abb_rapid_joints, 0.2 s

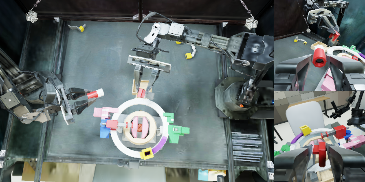R joints -22 16 -1 76 94 -96, -52 -19 298, -95 22 -23, 27 95 -18, 24. L joints -57 -24 53 88 78 -136, -71 162 272, 41 -90 -13, -85 -43 30, 27. Camera -254 -10 1008, 27 1 -96, 4 -100 0
T_ROB_R: MoveAbsJ [-22.2,15.5,-1.4,75.6,94.1,-95.6], vmax, fine, tool0;
T_ROB_R: g_MoveTo 24.5;
T_ROB_L: MoveAbsJ [-56.6,-23.9,52.8,87.6,78.2,-135.6], vmax, fine, tool0;
T_ROB_L: g_MoveTo 26.7;

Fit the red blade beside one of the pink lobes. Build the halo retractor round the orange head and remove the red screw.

T_ROB_R: MoveAbsJ [-12.7,23.8,-10.5,83.9,95.4,-100.8], vmax, fine, tool0;
T_ROB_R: g_MoveTo 0.0;
T_ROB_L: MoveAbsJ [-68.4,-19.4,60.4,97.3,78.6,-152.1], vmax, fine, tool0;
T_ROB_L: g_MoveTo 0.0;
